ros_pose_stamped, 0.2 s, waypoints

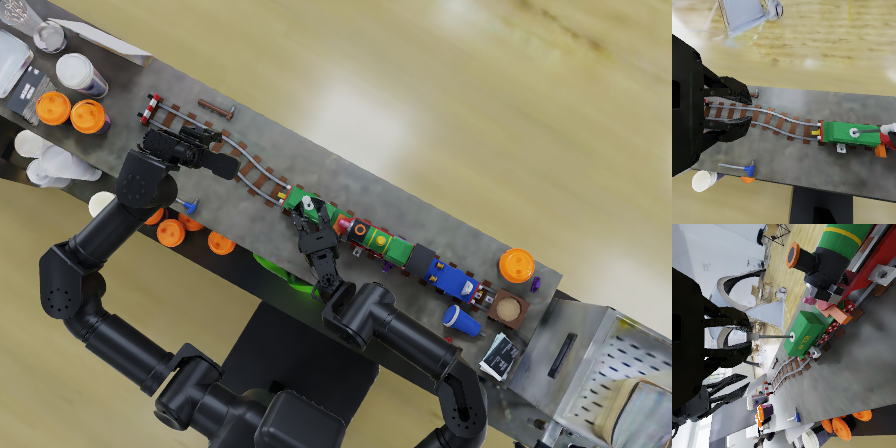R 478 238 205, 56 63 -54, -75 66 -1, 20. L 475 501 187, 26 0 -97, -96 -14 -26, 24. Camera 389 102 1438, 6 4 -100, 52 -85 0
right_pose: {position: {x: 0.4781, y: 0.2385, z: 0.2051}, orientation: {x: -0.364, y: 0.797, z: 0.195, w: 0.440}}
right_gripper: {position: 0.0199}
left_pose: {position: {x: 0.4754, y: 0.5006, z: 0.1868}, orientation: {x: -0.749, y: 0.650, z: -0.098, w: 0.085}}
left_gripper: {position: 0.0244}

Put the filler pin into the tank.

right_pose: {position: {x: 0.4778, y: 0.2378, z: 0.1963}, orientation: {x: -0.365, y: 0.798, z: 0.194, w: 0.438}}
right_gripper: {position: 0.0000}
left_pose: {position: {x: 0.4754, y: 0.5007, z: 0.1869}, orientation: {x: -0.749, y: 0.650, z: -0.099, w: 0.085}}
left_gripper: {position: 0.0245}
